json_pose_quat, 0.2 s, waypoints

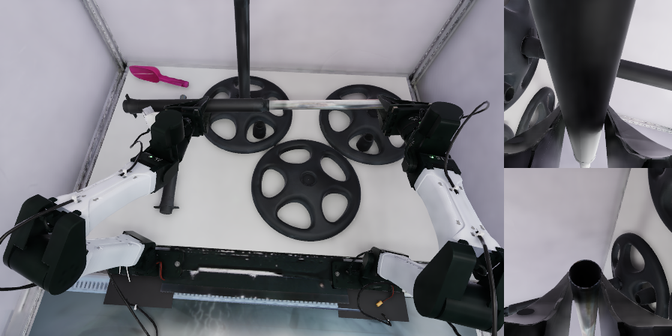R 400 -309 249, 96 3 -29, -29 -7 -96, 24. L 388 166 219, 97 -7 -23, 24 7 97, 37. Camera -107 9 825, 46 2 -89, 6 -100 0
{"right": {"position": [0.400, -0.309, 0.249], "rotation": [0.415, -0.594, 0.541, -0.427], "gripper": 0.024}, "left": {"position": [0.388, 0.166, 0.219], "rotation": [0.471, 0.552, 0.558, 0.402], "gripper": 0.037}}

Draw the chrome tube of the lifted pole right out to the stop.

{"right": {"position": [0.400, -0.314, 0.251], "rotation": [0.407, -0.587, 0.544, -0.441], "gripper": 0.000}, "left": {"position": [0.389, 0.168, 0.218], "rotation": [0.467, 0.548, 0.561, 0.408], "gripper": 0.000}}
